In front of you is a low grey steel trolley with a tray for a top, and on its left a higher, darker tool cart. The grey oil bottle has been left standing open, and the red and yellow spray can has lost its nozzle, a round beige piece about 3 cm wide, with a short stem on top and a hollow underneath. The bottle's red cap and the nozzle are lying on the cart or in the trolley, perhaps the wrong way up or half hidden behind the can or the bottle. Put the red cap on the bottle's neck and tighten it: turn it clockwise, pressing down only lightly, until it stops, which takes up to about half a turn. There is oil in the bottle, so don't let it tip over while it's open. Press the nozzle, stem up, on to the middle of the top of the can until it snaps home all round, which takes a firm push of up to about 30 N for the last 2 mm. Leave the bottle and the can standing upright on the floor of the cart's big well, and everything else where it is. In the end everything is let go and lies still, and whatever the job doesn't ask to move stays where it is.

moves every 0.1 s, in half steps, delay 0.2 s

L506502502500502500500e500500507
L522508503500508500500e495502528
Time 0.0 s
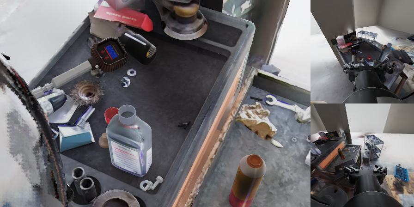C552 R613658251524559577595501470102e520620144 L436658394572559536546497411102e349623284

L543516505499518502500e493502556
L563524507498528503500e492502586
L578532507499534504500e496498609
L587538504500540507500e505492624
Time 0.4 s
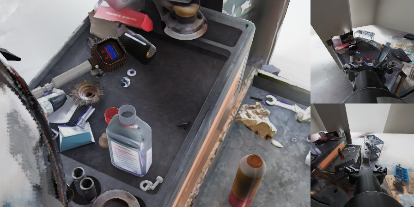C552 R613658251524559577595501470102e520620144 L442660394574560529538497407102e348623293

L590544499501544513500e514484638
L589548498502548518500e527476649
L581552492503550521500e539464648
L568554496505550525500e552454644
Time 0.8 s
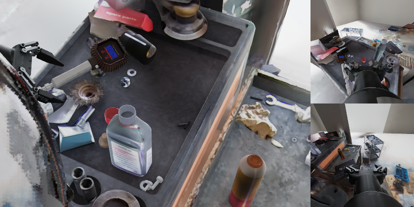C552 R613658251524559577595501470102e520620144 L460668394575566506509500400102e350621319

L553554500507546529500e563446635
L538548504510544531500e570438621
L522544510512542532500e576434605
L510536517510536531500e576436588
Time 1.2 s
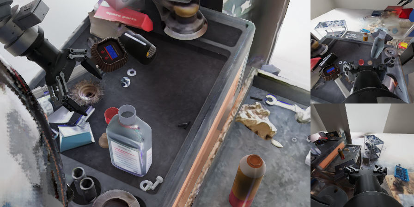C552 R613658251524559577595501470102e520620144 L474679393559579486473503404102e361611347

L504526522510530528500e571440570
L494518527511524527500e562444552
L491512523508518520500e547458534
L494506515505510511500e526476518
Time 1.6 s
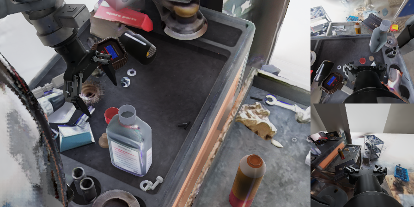C552 R613658251524559577595501470102e520620144 L476685396536591480449501414102e375599364

L495502507e508490506
hold
hold
hold
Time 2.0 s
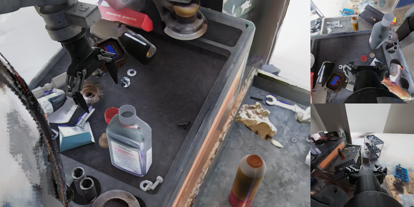C552 R613658251524559577595501470102e520620144 L476686399529594481444500417102e380594368

hold
R493486507501498506470 L511528495500500500471
R487470515505494511470 L520556489500500500471
R494476513503496507477e518454495 L509546487499500502478
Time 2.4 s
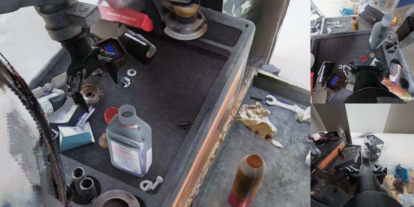C552 R612658251523559577595502470099e521619144 L476687399529594481444501417099e380594368

R486472520504496512493e523440494 L505532489499500502494
R469466532505490521500 L512532493
R479472524504492512500 L507526493
R479476527504494512500e526460501 L502518494
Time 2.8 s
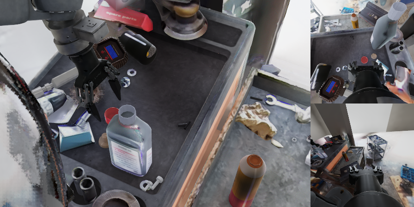C552 R608651256515558580596512474073e525613143 L479695397529594481444501417074e383593370

R465472541506492519500e535452502 L504512498
R474484531503492514500 L501510498
R473486532503492514500 L501504498500500500460
R462478544506490519500 L500502500500500500460
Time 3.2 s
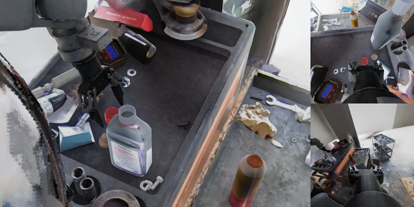C552 R603646262504556583595523480073e531607143 L480698396529594481444500417074e385593371

R472482534505492513500e528478505 L500502500500500500460
R471484536505492513500e530476506 L500502500500500500460
R460486545505490521500 L500502500500500500460
R468490536504492515500 L500502500500500500460
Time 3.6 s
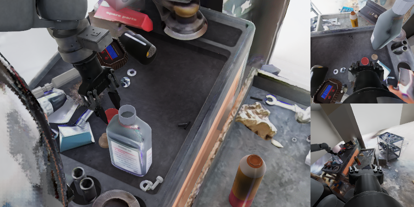C552 R597643269494552585593533486073e536605144 L480699396529594481444501417044e385593372

R468492536505492513500 L500502500500500500460
R458488547506490519500
R468492536504492515500
R468494536504492515500
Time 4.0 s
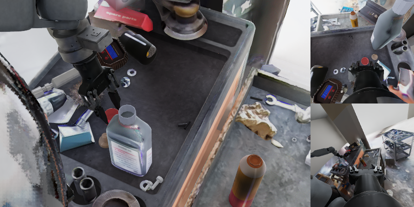C552 R591640276485548587589544491073e542604146 L480699396529594481444501417044e385593372

R458492547507490522500
R466496535504492515500
R466498535504492515500 L498480499
R458492547506490519500 L498458499
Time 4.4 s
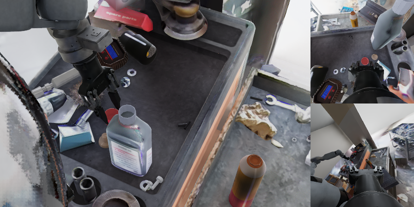C552 R584637285473541587583556499073e550604148 L480699396529594481444501417044e385593372

R465498537504492515500 L502462501
R465498537504492515500 L506458502500500490490
R458494547506490519500 L504450498498498482490
R466498535504492515500 L506460502500498483490
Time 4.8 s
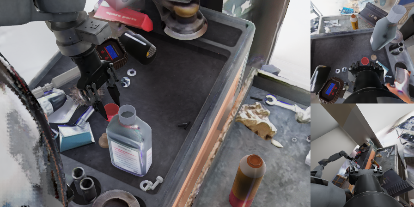C552 R577636292464534587576564506073e556604151 L480694396529594481444501417044e384593371

R469500532503494514500 L508452496499500480490
R463496540505492518500e539514524 L508432491498500474490
R462498537506490516500e539514524 L508434496500500476490
R465498537507492515500 L510436492500500476490
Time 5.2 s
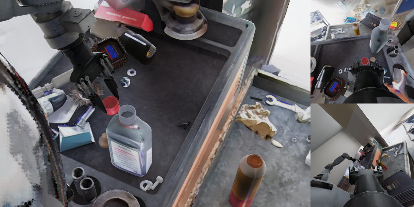C552 R570635301456526586567573512073e565604156 L480684395542589480445507417044e375598364

R463496543506492519500 L512428489499500470490
R465500537503492517500 L511438491498500474490
R465502537504492515500 L512438489498500474490
R463500543505492518500 L515428486498500472490
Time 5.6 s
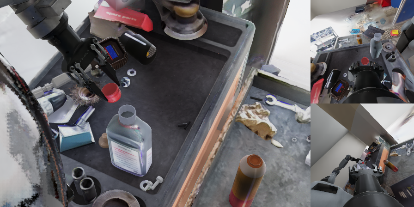C552 R563633308449516585558579519073e572605161 L482673394556580479447515416044e368605357

R465502537504492515500 L511438488500498476490
R466504535504492515500 L513440485500500476490
R462502542506490519500 L517432478499500470490
R465504537505490518500 L514440483500500476490
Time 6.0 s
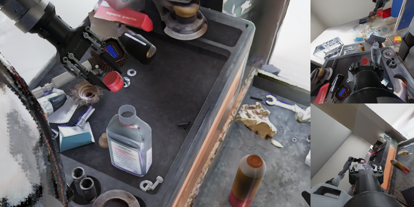C552 R556633317443506582547584526073e582605170 L484660391571567478452523416044e363612350

R467504538503492517500 L517442478500500476490
R463502543505492518500 L524434473500500471490
R464504536504492515500e543486568 L520446475500498476490
R466506535503492517500e543480575 L523448470500500476490
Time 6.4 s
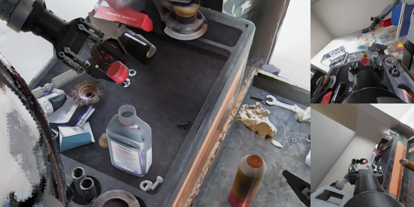C552 R549632325438495579534588532073e591606181 L488648387582553478457531415044e360618345

R465504541505492518500 L528444463498500472490
R465506537504492515500 L523454467499500477490
R464510536504492515500 L529462462500500476490
R463506543505490518500 L536456454499500470490
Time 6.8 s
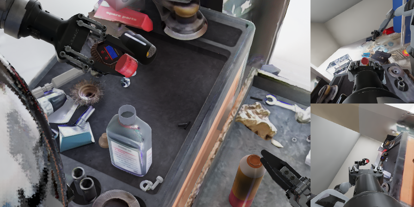C552 R542632332435484575522590537073e599604197 L493638381590537478464537414044e358624339

R465508537504490515500e524496592 L530468455497502476490
R467506538505492513500e521494597 L533472455499502477490
R462510542506492516500 L543472452499500473490
R464510536504492515500 L537480453497500476490
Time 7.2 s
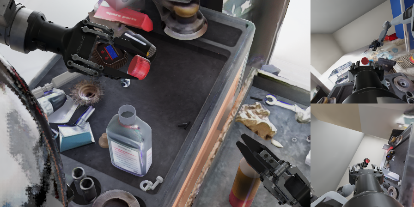C552 R535632340434474570509590542073e604606213 L499631374596520478472542414044e357629335

R470510530502494511500 L535490456497502479490
R476504527503496509500e501494576 L535494463499500480490
R479504524505494511500e499488579 L531500465500500483490
R480510518503494507500 L526496472500502486490e502492511
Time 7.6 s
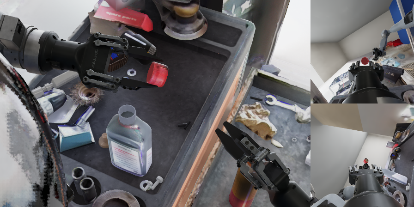C552 R529633347434465566498589545073e606608228 L507628366598503479480545413044e357631333

R488508514 L518498481500502490490e503490514
R490506510499498504500 L516502487500500493490
R490502510e496490538 L515502489500500493490
R492502509502498504500e496488538 L512502489500502493490
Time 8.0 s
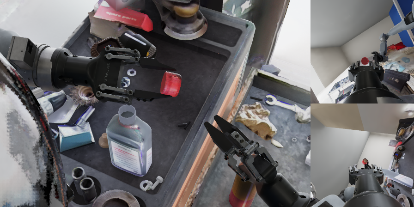C552 R525634350434461564492588547073e605608239 L512628362598494479484546412044e358630335

R491504506 L510500492500502493490
R495506507501500503500 L509502497
R495504507 L509502497501500496490
R494502505501498503500 L509500497
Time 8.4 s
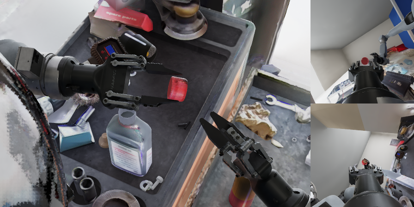C552 R524634351434458562490587548073e605607244 L514628360597489478486546412043e358630337

R495500507 L509502497499500497490
R497500505 L506500499
Re498494511 Le502512497
Re499494509 Le502512494
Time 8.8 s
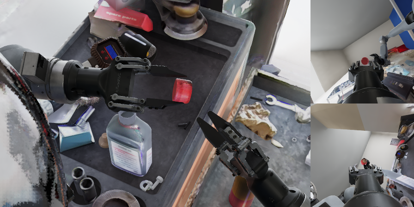C552 R523635352434457562488587548073e604608246 L516629359597487479487546412043e359629339

hold
hold
hold
R486494517514502500500
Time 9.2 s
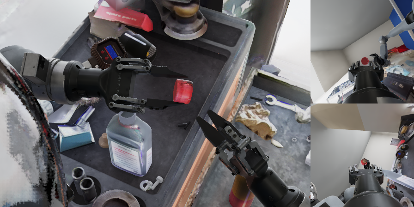C552 R523634352434457562488587548073e604608247 L516629359597486479487546412043e360630339

R470486533530504499500
R463482533533504498500
R472478527530506499500
R479482520517504500500
R481486516506500499500 Le500514493
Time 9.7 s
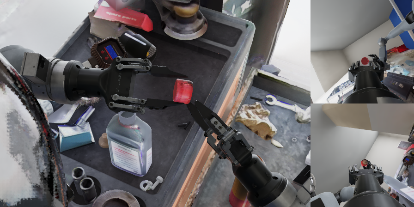C552 R518631357436447555490577563073e601614256 L516629359597486479487546412043e360630339

R488488511 Le501516491
R492488509
R497492505502500501460
R497494501502500501460
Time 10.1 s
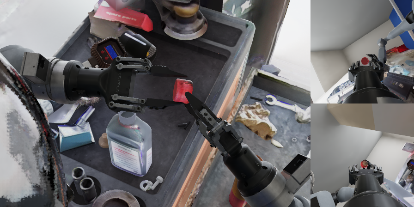C552 R515629360436445553491574567073e600616261 L516629359597486479487546412043e360632338

R499498502500500500460
R500498500500500500460
R500498500500500500464
R500498500500500500464
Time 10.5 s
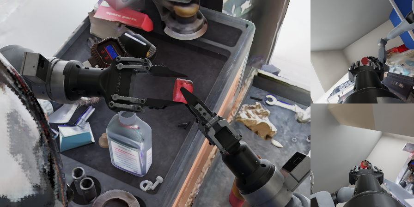C552 R514628361436444553491573567037e599615261 L516629359597486479487546412043e360632338

R500498500500500500464
L498500499500500500525
L499500497500500500525
L501500498500500500523
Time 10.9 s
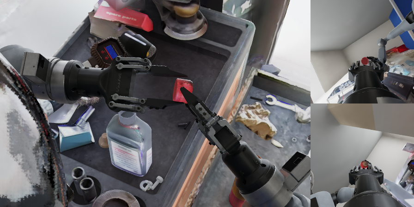C552 R514628361436444553491573567037e599615261 L516629359597486479487546412043e360632338

L500498500501500498508
hold
hold
hold
